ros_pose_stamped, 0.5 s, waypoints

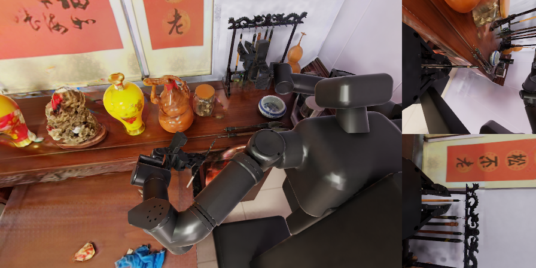R 656 107 572, 100 9 0, 9 -100 0, 22. L 204 360 302, 27 -76 -59, -89 -43 13, 8. Camera -285 424 1173, 58 -7 -81, -12 -99 0
right_pose: {position: {x: 0.6564, y: 0.1067, z: 0.5718}, orientation: {x: -0.708, y: -0.032, z: -0.705, w: 0.035}}
right_gripper: {position: 0.0225}
left_pose: {position: {x: 0.2038, y: 0.3602, z: 0.3024}, orientation: {x: 0.770, y: -0.450, z: 0.348, w: 0.291}}
left_gripper: {position: 0.0076}

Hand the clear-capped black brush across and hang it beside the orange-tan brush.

right_pose: {position: {x: 0.6564, y: 0.1069, z: 0.5718}, orientation: {x: -0.708, y: -0.031, z: -0.705, w: 0.034}}
right_gripper: {position: 0.0242}
left_pose: {position: {x: 0.2170, y: 0.2777, z: 0.4726}, orientation: {x: 0.580, y: -0.436, z: 0.543, w: 0.422}}
left_gripper: {position: 0.0000}
